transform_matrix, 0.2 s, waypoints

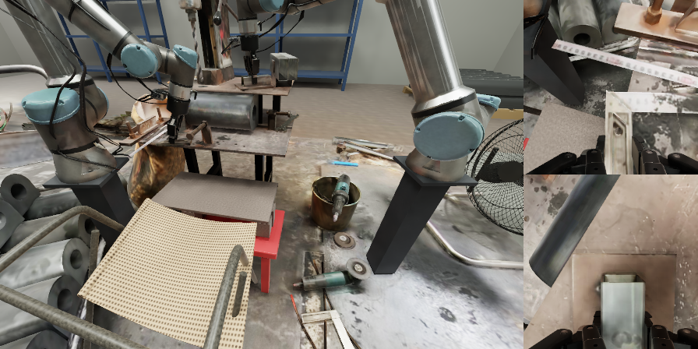R 441 36 197, 3 -7 -100, 94 35 0, 40. L 206 348 25, -3 34 -94, 100 7 0, 31. Camera -557 5 368, 83 -1 -56, -1 -100 0
right matrix: -0.346 0.938 0.027 0.441 0.936 0.347 -0.068 0.036 -0.073 0.001 -0.997 0.197; gripper: 0.040
left matrix: -0.062 0.998 -0.027 0.206 0.937 0.067 0.342 0.348 0.343 -0.004 -0.939 0.025; gripper: 0.031

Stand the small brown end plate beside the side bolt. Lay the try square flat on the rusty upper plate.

right matrix: -0.345 0.938 0.029 0.441 0.936 0.346 -0.066 0.036 -0.072 0.005 -0.997 0.200; gripper: 0.000
left gripper: 0.000
